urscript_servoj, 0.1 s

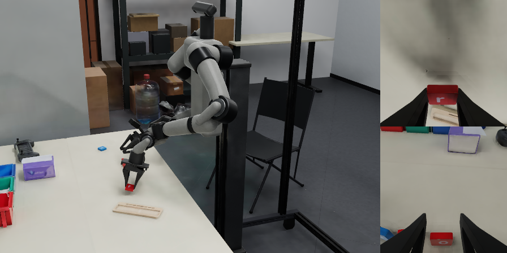R joints 50 20 -21 -135 -11 13 12, 389 -70 78, 93 8 -35, 9 -100 1, 37. L joints -11 58 -53 -123 -66 32 -64, 421 189 37, 29 13 -95, -87 44 -20, 31. Torso joints 706. Base. Camera 732 1683 830, -33 -88 -34, -94 35 0
servoj([0.8810, 0.3462, -0.3606, -2.3495, -0.1931, 0.2191, 0.2127]) # right
rq_move(149) # right
servoj([-0.1943, 1.0165, -0.9333, -2.1400, -1.1500, 0.5509, -1.1090]) # left
rq_move(168) # left
set_torso([0.706])
set_base([0.000, 0.000, 0.0000])

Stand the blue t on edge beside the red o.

servoj([0.8900, 0.3530, -0.3021, -2.4103, -0.1649, 0.3614, 0.1565]) # right
rq_move(92) # right
servoj([-0.1453, 1.0314, -0.8896, -2.1835, -1.0791, 0.6198, -1.0238]) # left
rq_move(255) # left
set_base([0.000, 0.000, -0.0005])
